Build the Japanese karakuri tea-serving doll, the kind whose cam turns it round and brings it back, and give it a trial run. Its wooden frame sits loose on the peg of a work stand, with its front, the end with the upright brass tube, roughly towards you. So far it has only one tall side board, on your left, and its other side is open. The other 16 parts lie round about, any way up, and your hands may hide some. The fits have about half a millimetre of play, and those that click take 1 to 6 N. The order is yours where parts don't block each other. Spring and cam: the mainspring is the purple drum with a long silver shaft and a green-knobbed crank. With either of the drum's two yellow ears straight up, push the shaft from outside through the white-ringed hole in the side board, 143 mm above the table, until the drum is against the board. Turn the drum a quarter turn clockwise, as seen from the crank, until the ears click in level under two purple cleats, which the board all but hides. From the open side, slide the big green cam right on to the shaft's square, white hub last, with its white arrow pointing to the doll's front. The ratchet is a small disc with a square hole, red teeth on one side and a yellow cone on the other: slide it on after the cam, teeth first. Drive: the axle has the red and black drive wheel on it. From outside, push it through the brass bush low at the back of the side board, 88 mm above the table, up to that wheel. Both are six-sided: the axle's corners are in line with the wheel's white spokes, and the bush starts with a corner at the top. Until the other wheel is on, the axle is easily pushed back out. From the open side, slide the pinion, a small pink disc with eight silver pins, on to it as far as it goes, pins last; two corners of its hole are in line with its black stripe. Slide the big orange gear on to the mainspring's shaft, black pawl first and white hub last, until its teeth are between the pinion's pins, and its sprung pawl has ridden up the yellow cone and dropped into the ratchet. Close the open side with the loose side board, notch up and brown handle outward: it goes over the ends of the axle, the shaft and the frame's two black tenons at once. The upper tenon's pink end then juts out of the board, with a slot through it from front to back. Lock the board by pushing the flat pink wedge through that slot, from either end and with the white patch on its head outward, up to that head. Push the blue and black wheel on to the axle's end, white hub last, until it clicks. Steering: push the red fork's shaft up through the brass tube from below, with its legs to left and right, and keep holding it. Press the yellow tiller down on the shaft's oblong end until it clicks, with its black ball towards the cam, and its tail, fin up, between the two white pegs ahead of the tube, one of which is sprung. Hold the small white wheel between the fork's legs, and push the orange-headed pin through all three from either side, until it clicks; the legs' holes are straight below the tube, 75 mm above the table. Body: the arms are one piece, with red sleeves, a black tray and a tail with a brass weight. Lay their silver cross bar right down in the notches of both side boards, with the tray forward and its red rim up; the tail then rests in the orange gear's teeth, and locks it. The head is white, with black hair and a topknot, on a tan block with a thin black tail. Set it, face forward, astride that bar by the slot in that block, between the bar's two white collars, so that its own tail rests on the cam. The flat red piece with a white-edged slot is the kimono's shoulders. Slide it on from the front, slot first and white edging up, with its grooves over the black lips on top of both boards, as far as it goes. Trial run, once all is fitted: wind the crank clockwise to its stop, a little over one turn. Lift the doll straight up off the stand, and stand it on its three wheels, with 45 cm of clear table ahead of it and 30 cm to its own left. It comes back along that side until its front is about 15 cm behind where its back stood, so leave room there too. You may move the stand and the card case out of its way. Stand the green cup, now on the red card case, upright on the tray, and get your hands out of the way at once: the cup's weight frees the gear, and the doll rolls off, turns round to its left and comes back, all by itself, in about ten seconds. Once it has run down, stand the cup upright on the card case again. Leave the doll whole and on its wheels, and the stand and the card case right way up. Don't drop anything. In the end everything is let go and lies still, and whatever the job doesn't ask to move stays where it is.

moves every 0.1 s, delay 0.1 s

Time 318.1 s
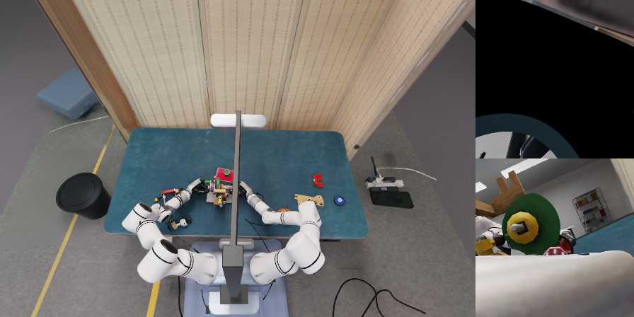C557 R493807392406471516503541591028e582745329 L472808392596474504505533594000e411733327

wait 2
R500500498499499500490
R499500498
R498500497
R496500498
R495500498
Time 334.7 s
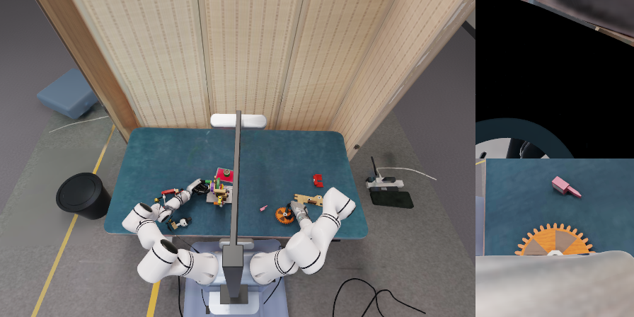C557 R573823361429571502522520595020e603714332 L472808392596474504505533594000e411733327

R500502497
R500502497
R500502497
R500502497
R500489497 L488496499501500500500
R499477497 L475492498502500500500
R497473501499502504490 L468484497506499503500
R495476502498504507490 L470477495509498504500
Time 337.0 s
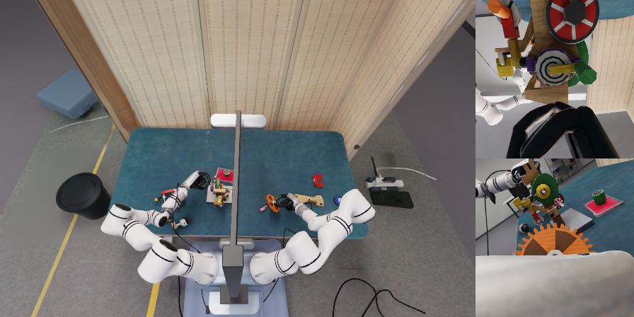C557 R553802371404509525526551582020e612704323 L473781387600492495505494600000e398719321

R477496508498505510490
R476495509499505510490
R471494511499507513490
R474494509499505511490
R475495509499505511490
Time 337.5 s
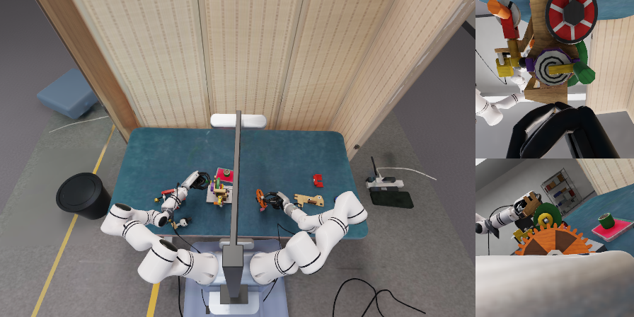C557 R540800375406492534523558578020e610712325 L473781388600492495505494600000e398719321

R470494511499507513490
R474495507499505511490
R476495509499505511490
R471494511498506513490
R474495507498505511490
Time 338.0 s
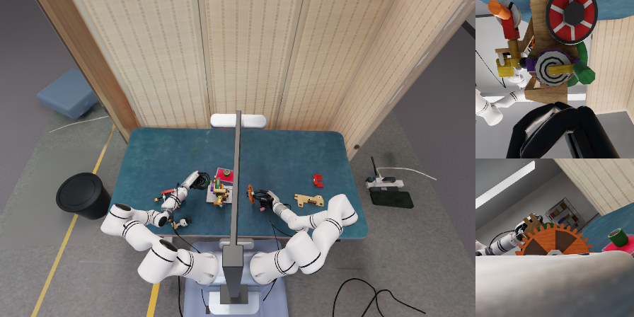C557 R526797379414474543518564574019e606722326 L472781387600492495505494600000e398719321

R475495507499505511490e491523497
R475495509499506512490e490526495
R475494507499505511490
R487497505500503506490
R490497505500502505490
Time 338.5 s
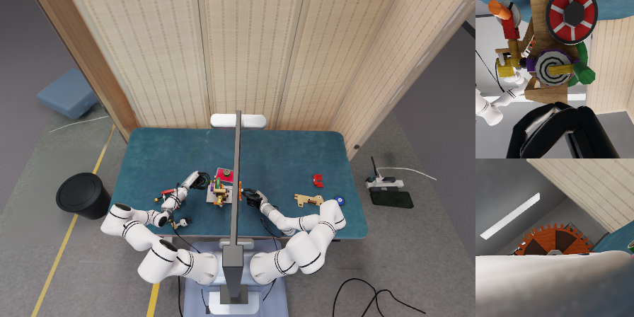C557 R512795382424459551510569571019e600734325 L472781387600492495505494600000e398719321

R489497505499503505490
R487497503499502505490
R491497503500502505490
R493498504500502504490
R493499503500502503490
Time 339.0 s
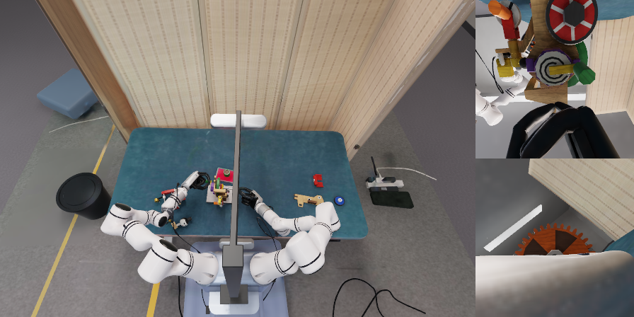C557 R507794384429454554508571570019e597738325 L472781387600492495505494600000e398719321

R494498503500502503490
R494497503500502503490
R494497503500501503490
R496498502
hold
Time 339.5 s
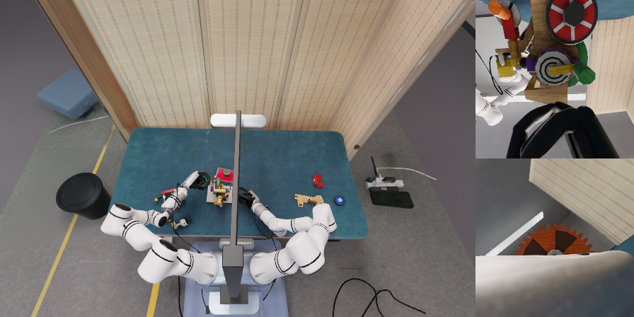C557 R504794385433451556506572570019e594741325 L472781387600492495505494600000e398719321

hold
hold
R498499500 L503500500
R495500500500500499490 L506499500
R496500500 L507499500
R496499500 L508498500
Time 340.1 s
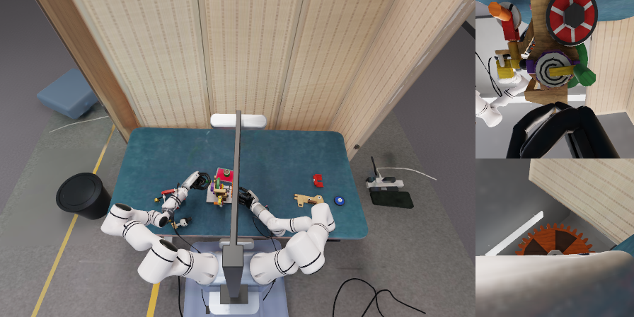C557 R503794385433452556506571570019e593741325 L473781387600493495504494600000e398719321

R494499500 L508499500
R494499500 L508498500
R494500501 L508498500
R494500501 L509498500
R495500501 L508499500
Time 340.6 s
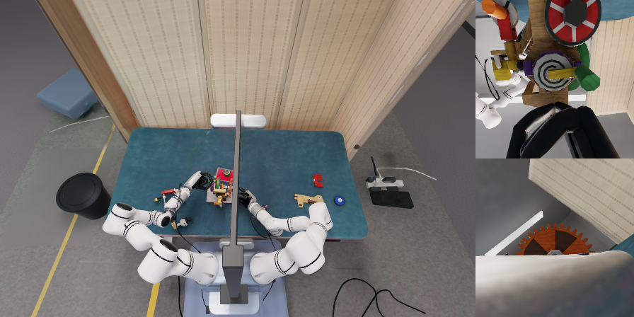C557 R500794385432452556506572570019e591742326 L476781387600493495504494600000e399720322

R495500501 L505499500
R494500501 L503499500
R494499501 L503498500
R495500502 L503498500
R495500502
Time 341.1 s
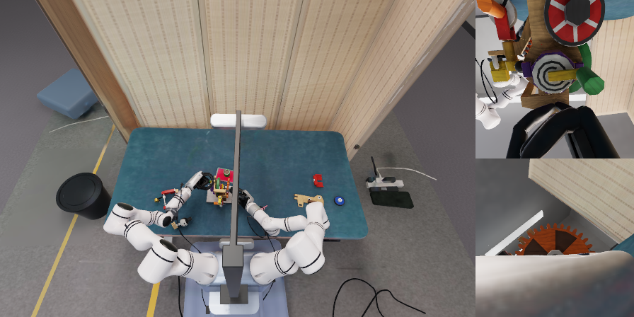C557 R496794385433452556506572570019e588743328 L477781387600492495505494600000e399720322

R495500501
R495499501
R494500501
R494500501
R494500500
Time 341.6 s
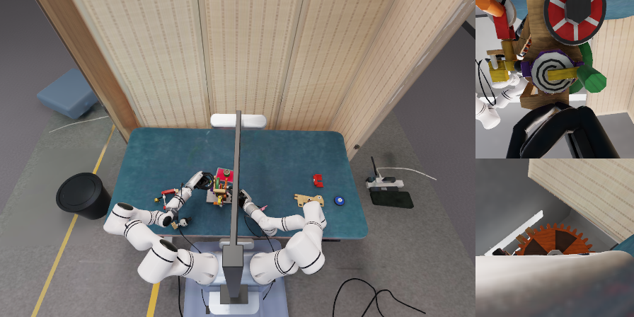C557 R493794385433452556506572570019e586744328 L477781387600492495505494600000e399720322

R494499500
R494499501
R497500501
hold
hold
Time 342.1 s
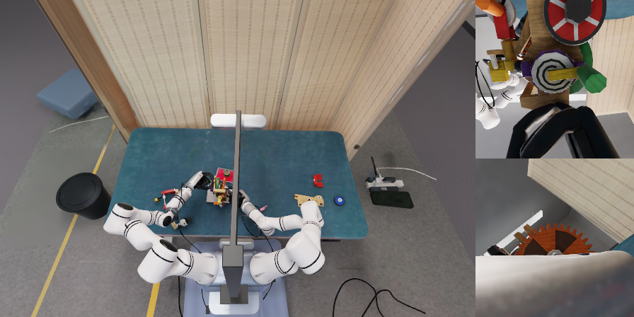C557 R491794386433452556506572570019e584744329 L478781387600492495505494600000e399720322

hold
R501500500500500499516
R502500500500500499516
R502500500500500500512
R502501499
R502502499499500500509
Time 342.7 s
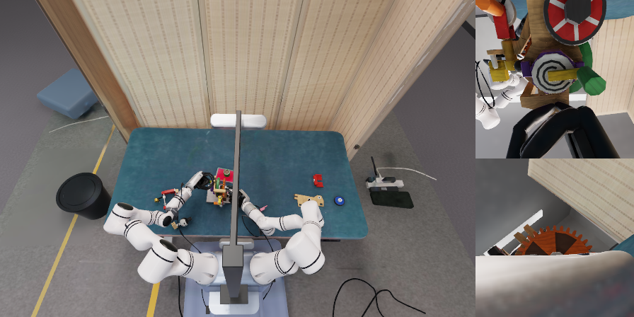C557 R492794386432452556506571570025e584744329 L478781387600492495505494600000e399720322

R502502499499500500509
R501501499500500500506
hold
R500502499
R501502499
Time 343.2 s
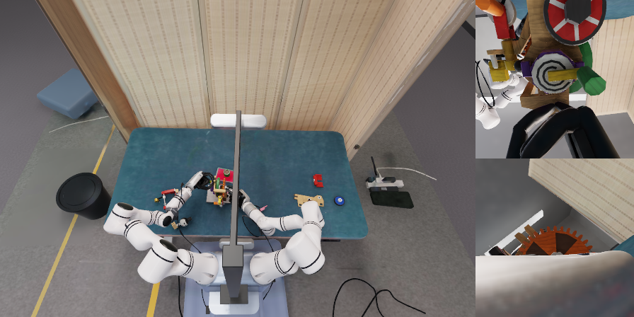C557 R492794386432451555506571570030e585744328 L478781387600492495505494600000e399720322

R507503497
R512504496
R519506494500500499500
R523506491500499498500
R529508491501499494496
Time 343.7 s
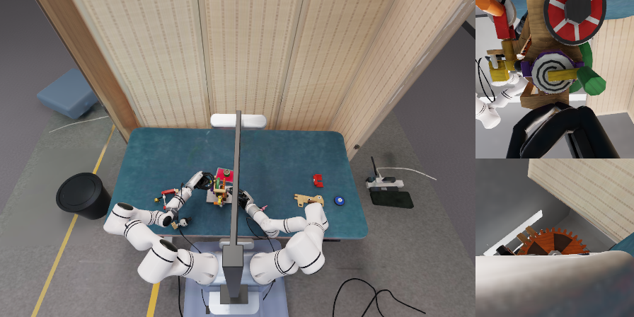C557 R498796384432452556507571570030e589744326 L478781387600492495505494600000e399720322

R531508491502498492500
R524506494502498494500
R524506495502498492500
R528507494502497489500
R531508496502498489500
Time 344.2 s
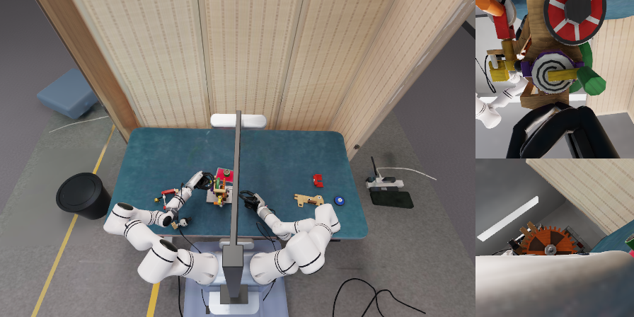C557 R513800380424461552515567572030e598738324 L478781387600492495505494600000e399720322

R531508495503498489500
R532508494503498488500
R532508495503498488500
R532507495503497488500
R533508495503497487500
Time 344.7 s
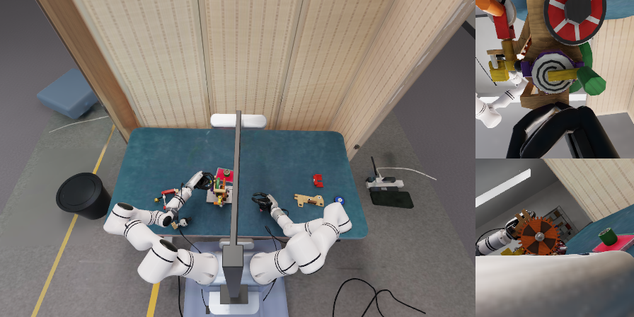C557 R531805377415477547526558577030e605730322 L478781387600492495505494600000e399720322

R532507496503498487500
R531507495503497487500
R533507495503497486500
R527505497503498488500
R526503498503497487500
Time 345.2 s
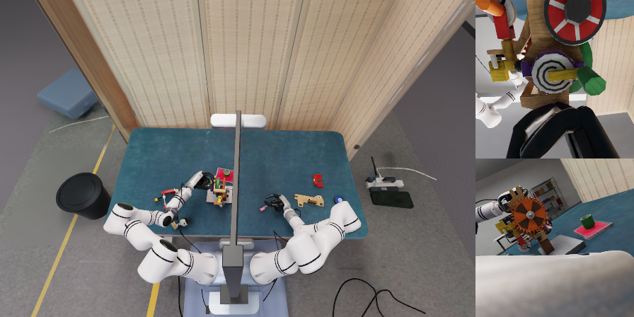C557 R548808376409496542536546581030e610723321 L478781387600492495505494600000e399720322

R530504497502495484500
R532502499502495482500
R528500499502494481500
R525498499502494482500
R525499499502495482500
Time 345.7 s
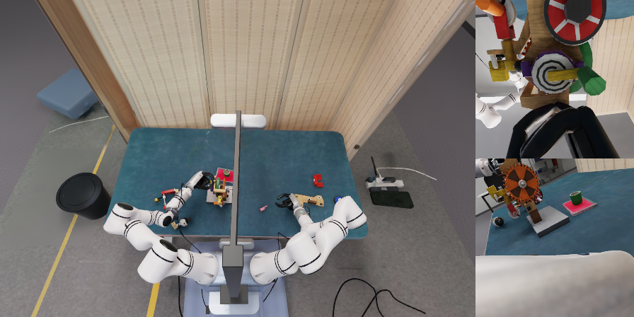C557 R563810375409525533540531586030e611715323 L478781387600492495505494600000e399720322

R525499499502495482500
R525499500502495482500
R526499500502495482500
R526499499502494482500
R526499500501494482500
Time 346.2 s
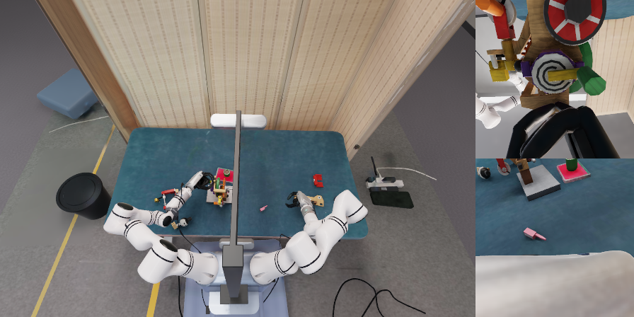C557 R575810374419552526539515591030e609709326 L478781387600492495505494600000e399720322

R526499501501495482500
R525500502500495482500e497495504
R525502502499496482500e496496505
R524502505498496483500
R524504506497496482500
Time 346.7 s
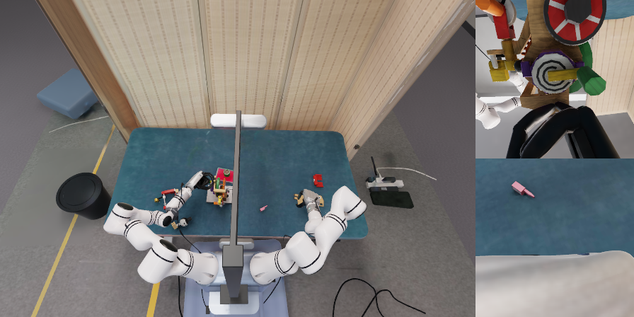C557 R590811375441579518533503594030e606706329 L478781387600492495505494600000e399720322

R525504507497496482500
R524504507497496482500
R525504507496496481500
R525505507496496482500
R514503505498498490500
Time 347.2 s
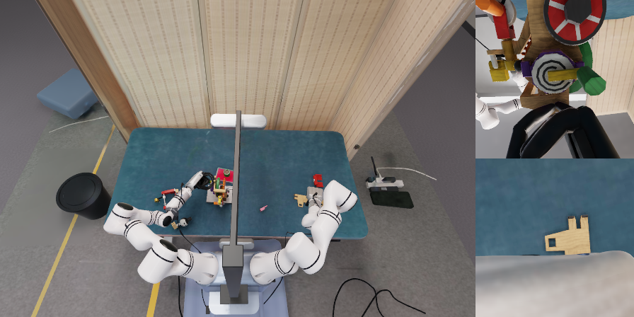C557 R604813378470595508526500597030e600706335 L478781387600492495505494600000e399720322

R512502504498498491500
R515503505498497488500
R515503505498498489500
R508502503499499494500
R507501503499499495500
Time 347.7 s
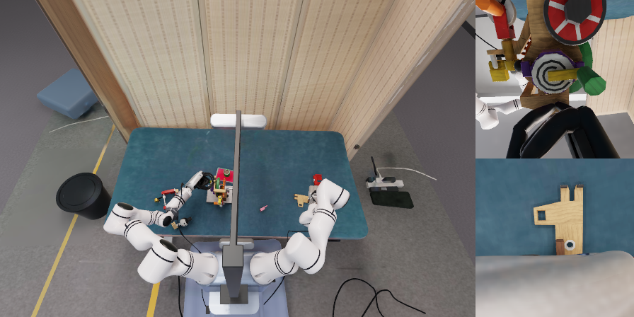C557 R610814379485599504523500597030e596708338 L478781387600492495505494600000e399720322

R508501502499498493500
R508501503499498494500
R507501503499499495500
R507501503499499495500
R506502502499499495500
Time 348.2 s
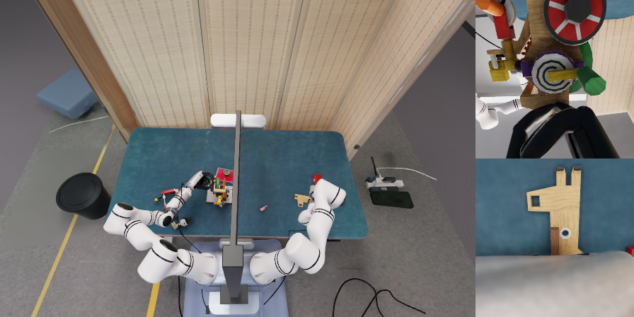C557 R614815380495600502521499598030e594710339 L478781387600492495505494600000e399720322

R506501502499499495500
R503500502
hold
hold
hold
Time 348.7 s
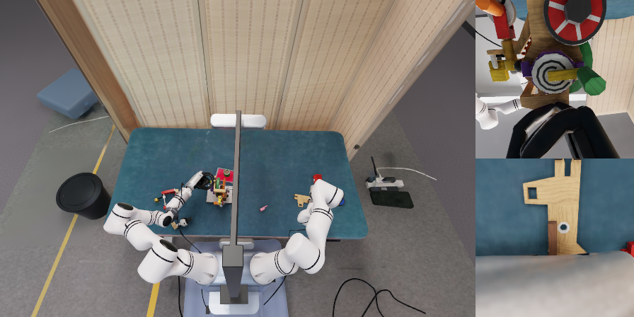C557 R616815381500600500520500598030e592712340 L478781387600492495505494600000e399720322

R500508500
R500516500
R499515499
R499511500
R500510500
R500510499
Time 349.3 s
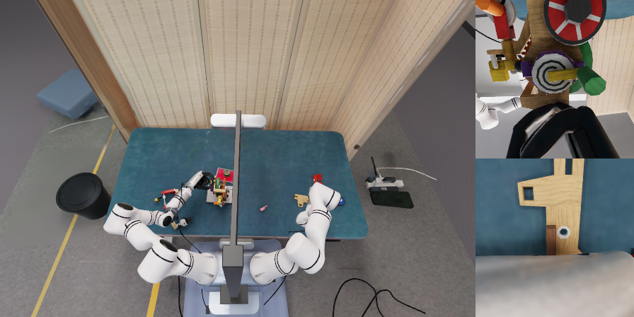C557 R616821381500600501520499598030e591717339 L478781387600492495505494600000e399720322

R499508500
R499507500
R499507500
R499505500
R499503500
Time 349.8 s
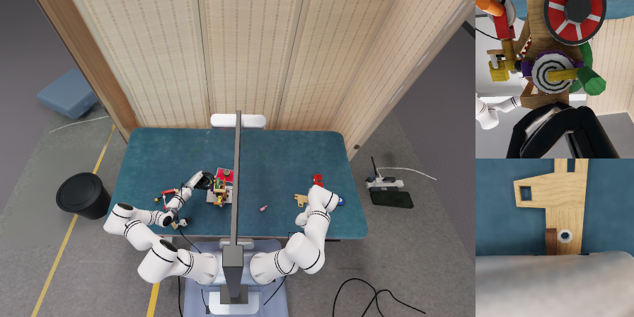C557 R616825381501600500520499598030e591720339 L478781387600492495505494600000e399720322

R499502500500500501489
R499502499500500501489
hold
hold
hold
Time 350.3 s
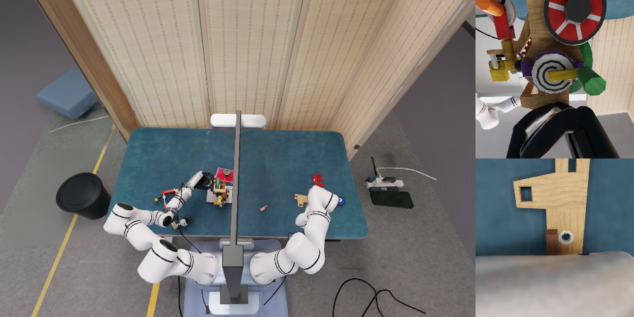C557 R616825381500600500520500598020e591721338 L478781387600492495505494600000e399720322

hold
R500502500500500500482
R501503500500500500482
R500503500500500500493
R500502498499500500493
R499502497499500500493
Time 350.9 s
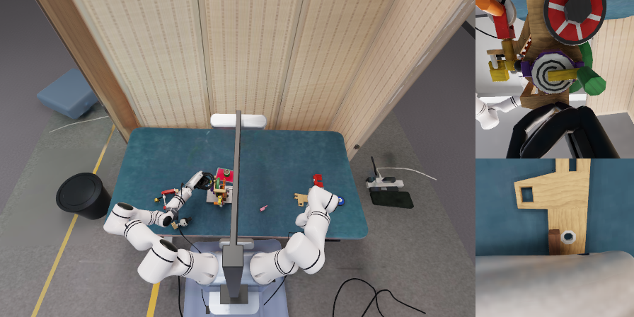C557 R616825381500600501520498598011e591720338 L478781387600492495505494600000e399720322

R499502497
R499502497
R499502498
R499502498
R499502498
R499502498
R499502498
R498490498 L485503499499499500500
R497478498499500501493 L470506499498498500500
R493473502502500504493 L462514497495495501500
R487476503503500506493 L466516494493494500500
R489485502501499504493 L477513494495496500500
